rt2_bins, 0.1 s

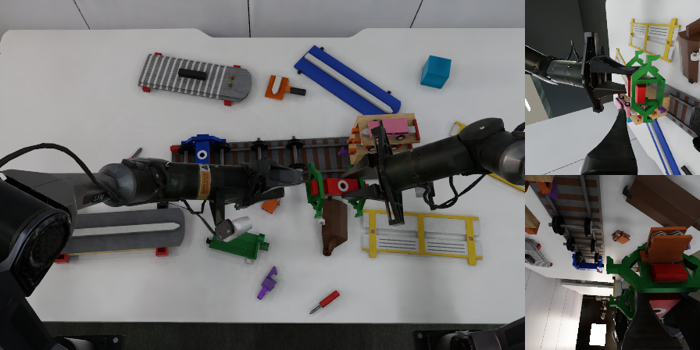R 271 -145 158, -1 77 -64, -99 -8 -8, 26. L 268 -34 178, 8 -94 -34, 5 34 -94, 66. Camera 11 5 845, 38 0 -92, -2 -100 -1

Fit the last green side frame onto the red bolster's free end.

0 130 122 129 128 128 122 255 133 126 128 131 135 137 105
